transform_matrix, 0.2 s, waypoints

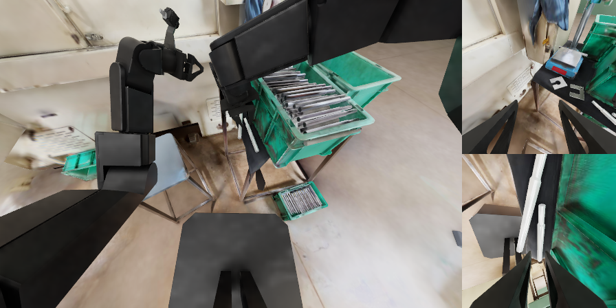R 510 -19 42, -19 -34 -92, 22 -93 30, 21. L 693 159 124, 71 -53 -46, -60 -80 -1, 63. Base. Camera 219 29 352, 50 0 -86, 1 -100 1
right matrix: 0.957 0.220 -0.187 0.510 0.146 -0.928 -0.342 -0.019 -0.249 0.300 -0.921 0.042; gripper: 0.021
left matrix: 0.368 -0.598 0.712 0.693 -0.282 -0.802 -0.527 0.159 0.886 -0.007 -0.464 0.124; gripper: 0.063
base: 0.000 0.000 0.000

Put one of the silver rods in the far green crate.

right matrix: 0.959 0.218 -0.180 0.510 0.147 -0.928 -0.341 -0.022 -0.241 0.301 -0.923 0.035; gripper: 0.022
left matrix: 0.367 -0.597 0.714 0.693 -0.282 -0.802 -0.526 0.159 0.887 -0.008 -0.462 0.124
